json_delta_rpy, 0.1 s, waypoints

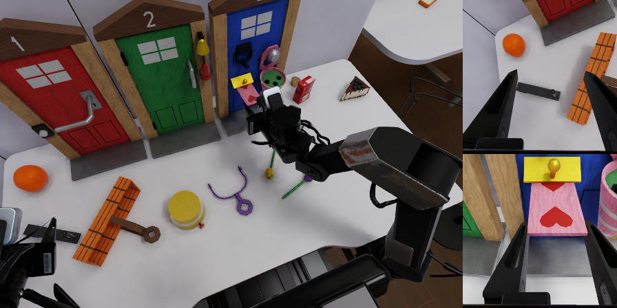R 470 -137 145, 98 6 -20, 6 -100 1, 44. L 269 340 268, 86 2 -51, -21 -90 -39, 62. Camera 66 70 677, 46 -16 -88, -34 -94 0

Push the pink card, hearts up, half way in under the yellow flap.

{"right": {"position": {"x": 1.7, "y": -0.1, "z": -0.9}, "rotation": {"roll": 0.4, "pitch": -0.8, "yaw": 0.0}, "grip": 0.00}, "left": {"position": {"x": -0.4, "y": -0.8, "z": 0.3}, "rotation": {"roll": 0.1, "pitch": 0.0, "yaw": 0.1}, "grip": 0.67}}
